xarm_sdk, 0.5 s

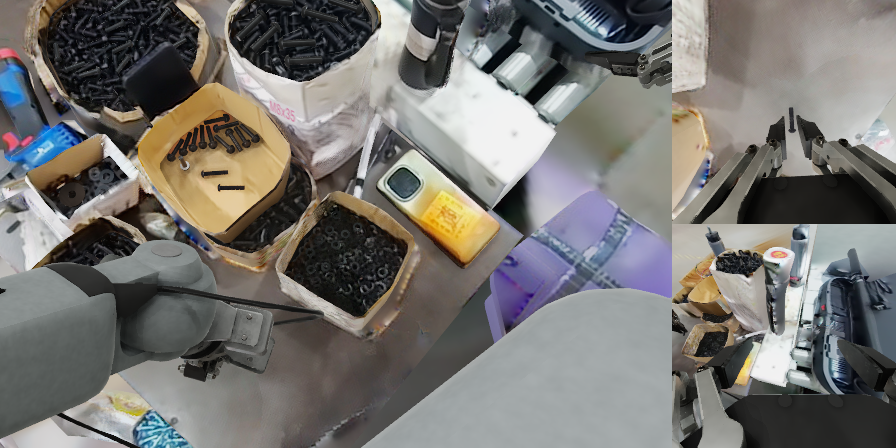R 294 -450 279, 74 31 -59, 37 -93 -2, 100. L 300 71 13, -1 0 -100, -64 77 0, 15. Camera 109 33 964, 24 -18 -95, -59 -81 0
right.set_servo_cartesian([294.4, -450.1, 279.4, -177.8, -53.7, 20.1])
right.set_gripper_position(850)
left.set_servo_cartesian([299.7, 71.1, 13.4, 179.9, -0.3, -140.5])
left.set_gripper_position(123)

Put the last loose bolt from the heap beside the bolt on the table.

left.set_servo_cartesian([316.8, 76.7, 106.0, 179.6, -0.2, -141.8])
left.set_gripper_position(129)
